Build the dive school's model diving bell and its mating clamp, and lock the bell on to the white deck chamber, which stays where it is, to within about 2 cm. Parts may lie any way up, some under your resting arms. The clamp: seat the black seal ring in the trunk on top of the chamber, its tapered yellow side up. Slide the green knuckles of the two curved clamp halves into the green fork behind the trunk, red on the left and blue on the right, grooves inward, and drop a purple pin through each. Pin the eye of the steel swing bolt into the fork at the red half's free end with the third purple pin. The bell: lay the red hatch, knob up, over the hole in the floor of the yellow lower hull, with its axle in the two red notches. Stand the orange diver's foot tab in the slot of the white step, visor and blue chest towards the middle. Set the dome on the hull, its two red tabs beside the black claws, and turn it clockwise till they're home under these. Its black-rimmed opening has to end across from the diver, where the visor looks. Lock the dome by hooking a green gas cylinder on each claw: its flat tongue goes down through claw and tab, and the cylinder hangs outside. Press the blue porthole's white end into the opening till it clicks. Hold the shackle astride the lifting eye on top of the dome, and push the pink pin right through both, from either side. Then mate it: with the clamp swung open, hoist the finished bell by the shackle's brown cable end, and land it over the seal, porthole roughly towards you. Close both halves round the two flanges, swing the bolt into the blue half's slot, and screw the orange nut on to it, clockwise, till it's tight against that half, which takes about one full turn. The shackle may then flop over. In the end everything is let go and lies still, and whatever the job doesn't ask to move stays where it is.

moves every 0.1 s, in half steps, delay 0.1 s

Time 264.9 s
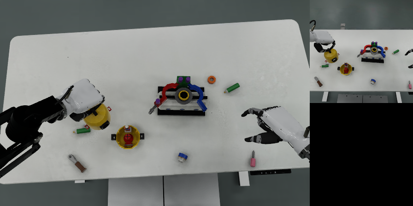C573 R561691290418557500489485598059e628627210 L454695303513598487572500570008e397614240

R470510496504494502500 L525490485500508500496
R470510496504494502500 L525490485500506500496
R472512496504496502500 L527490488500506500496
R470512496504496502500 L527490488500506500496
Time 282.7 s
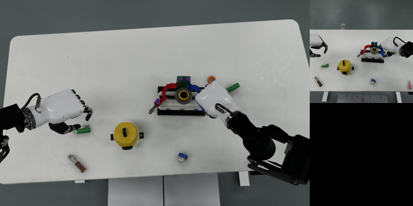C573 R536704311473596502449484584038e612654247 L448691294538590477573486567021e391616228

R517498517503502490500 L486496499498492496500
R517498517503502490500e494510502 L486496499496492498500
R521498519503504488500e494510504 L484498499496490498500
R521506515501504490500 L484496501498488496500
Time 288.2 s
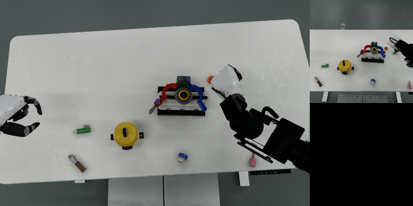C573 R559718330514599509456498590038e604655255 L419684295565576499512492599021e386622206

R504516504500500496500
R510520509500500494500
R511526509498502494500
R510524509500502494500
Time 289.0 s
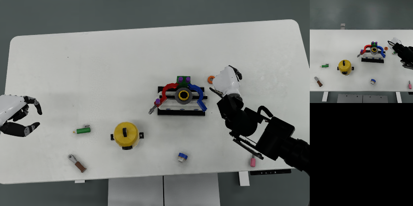C573 R563726333522597510458500591038e600658256 L419684295565576499512492599021e386622206

R502514502e494494508
R504516502e494494508
R506508508502500498500
R504510506
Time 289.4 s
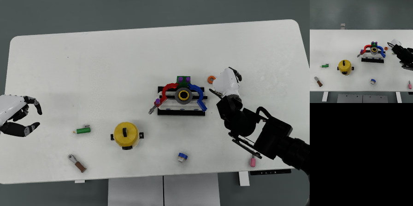C573 R564730334523597509458501591038e599658257 L419684295565576499512492599021e386622206

R502512504
R504512502
R504512502
R502510500500500498500
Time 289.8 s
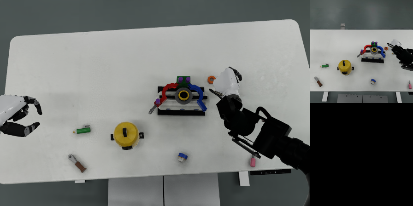C573 R565732335524597510458501591038e598659257 L419684295565576499512492599021e386622206

R500510500
R502510500
R502508500e496492508
R502508500e496492508
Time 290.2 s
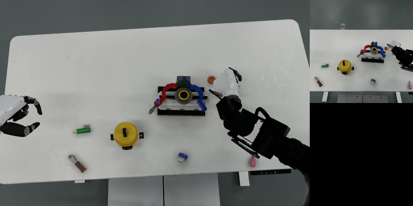C573 R566734334525596510458501591038e597660257 L419684295565576499512492599021e386622206

R500496508
R500500504
R500504502
R502506502
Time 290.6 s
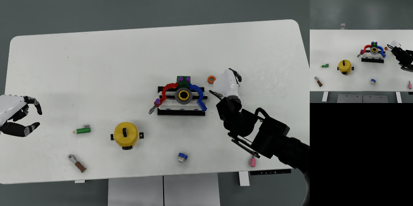C573 R566735335525596510458501591038e597659258 L419684295565576499512492599021e386622206

R502508500
R500508500
R500508500
R500508500
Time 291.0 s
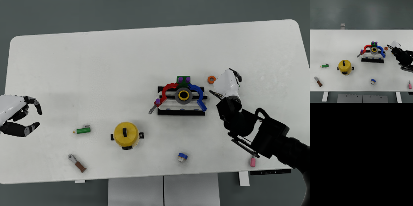C573 R566736335525596510458501591038e596660258 L419684295565576499512492599021e386622206

R500506498
R500504498
hold
hold
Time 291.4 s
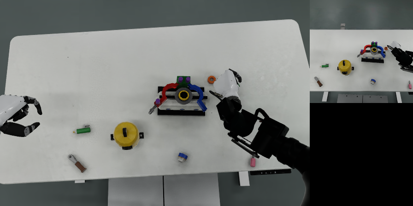C573 R566737335525596510458501591038e596660258 L419684295565576499512492599021e386622206

hold
R498500500498500500464
R498500500498500500464
R500498500500500500490
R500498500500500500490
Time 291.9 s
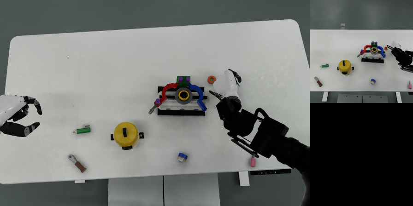C573 R566737335525596510458502591015e596660258 L419684295565576499512492599021e386622206

R500500500500500500490
R500500500
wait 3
R500488500
R500476500
R502476504
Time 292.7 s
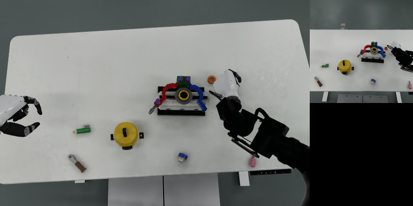C573 R566736335525597509458502591015e596659258 L419684295565576499512492599021e386622206

R502474502
R502472500
R502468502
R502472502
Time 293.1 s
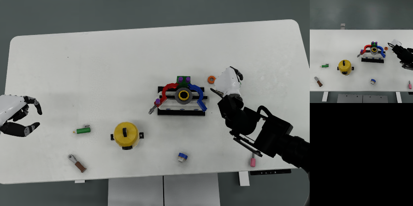C573 R566731335524597509458502591015e598657258 L419684295565576499512492599021e386622206

R502484502
R502494502
hold
hold
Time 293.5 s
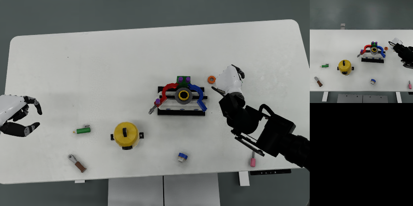C573 R566728335525596509458502591015e600655258 L419684295565576499512492599021e386622206

hold
R499498490500502502490
R495496478500502506490
R496500470498500508490
R498502468495502510490
R498500470497502510490
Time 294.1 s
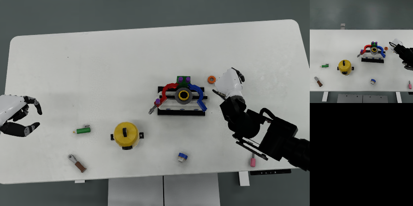C573 R565727331520598509459500591015e602655256 L419684295565576499512492599021e386622206

R498500470498502508490
R498500468496502508490
R500500472498500508490e518518475
R500500474498500508490e518522471
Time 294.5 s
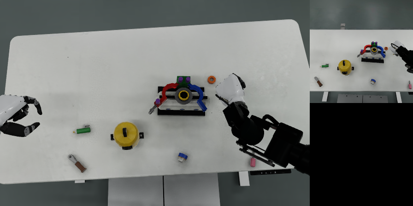C573 R563725326513599508459498591015e606656252 L419684295565576499512492599021e386622206

R500512462494502508490
R496508464496502508490
R498502468498502508490
R496500468498502508490
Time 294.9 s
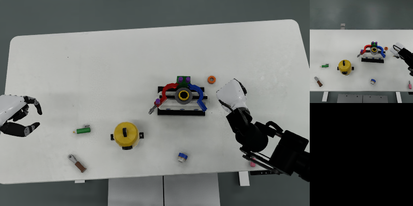C573 R562726320508600506460498592015e609658248 L419684295565576499512492599021e386622206

R498500468496502508490e516516471
R496500468495500510490e514520467
R498510466496500508490
R498508468496502508490
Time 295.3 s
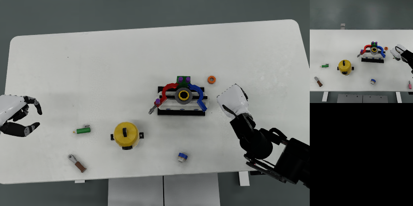C573 R561725315502600504461497592015e612660243 L419684295565576499512492599021e386622206

R494500470497502510490
R494500470497502510490
R494500470495502510490e510518469
R494500470495502510490e508520466
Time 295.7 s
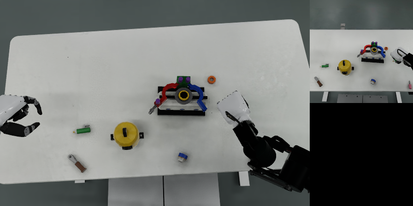C573 R560724309495600503462496592015e614661239 L419684295565576499512492599021e386622206

R490510459493500510490
R492506463495500510490
R490500471495502512490
R488498473495502514490e504516468
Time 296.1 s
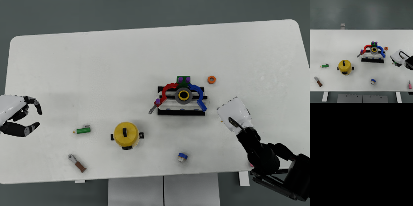C573 R557724303487599499463496593015e616664233 L419684295565576499512492599021e386622206

R485496475497502516490e504520466
R482508465493502516490
R482504471493502516490
R481498479495502516490
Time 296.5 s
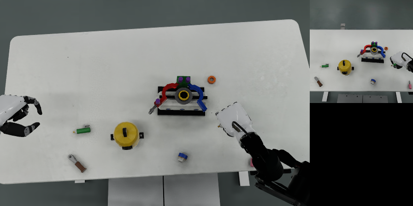C573 R554722298476597497465494594015e617666228 L419684295565576499512492599021e386622206

R479498481495502516490
R477498481493502518490e496520474
R477496481493502518490e496522472
R483506479493500512490
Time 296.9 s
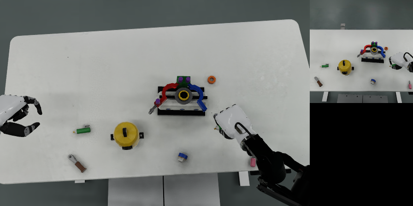C573 R550721295464593495468493594015e617667225 L419684295565576499512492599021e386622206

R481502483495500512490
R479496485497502516490
R475496482495502520490
R475498482493502520490
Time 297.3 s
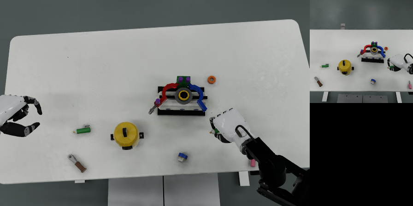C573 R546720293456590493469492595015e617669222 L419684295565576499512492599022e386622206

R485500489495502512490e493516484
R483498487497502512490e491518481
R475500480495502516490
R473498480493502520490
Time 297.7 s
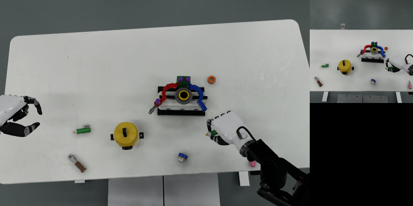C573 R543719291447585492471492595015e616671219 L419684295565576499512492599022e386622206

R473496482495502520490
R485498489497502512490
R485498487495500512490
R479494487495502516490
